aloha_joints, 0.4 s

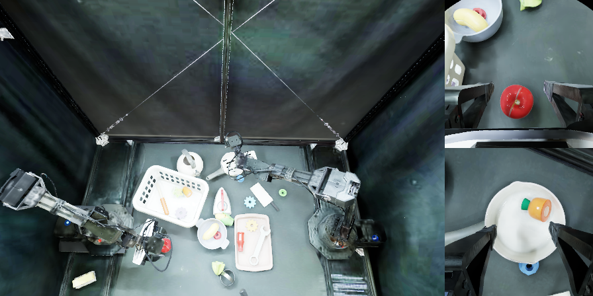R joints -30 21 9 -27 38 55, 298 -54 68, 44 21 -87, 41 -91 -1, 60. L joints -21 -32 66 26 19 -30, -70 213 95, -10 -62 -78, -97 22 -5, 60. Camera -167 15 1137, 45 -1 -89, 1 -100 2
[-0.372, -0.555, 1.150, 0.449, 0.339, -0.526, 1.00, -0.524, 0.369, 0.151, -0.472, 0.663, 0.967, 1.00]

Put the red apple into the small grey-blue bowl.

[-0.387, -0.538, 1.137, 0.454, 0.373, -0.511, 1.00, -0.524, 0.369, 0.151, -0.472, 0.664, 0.967, 1.00]
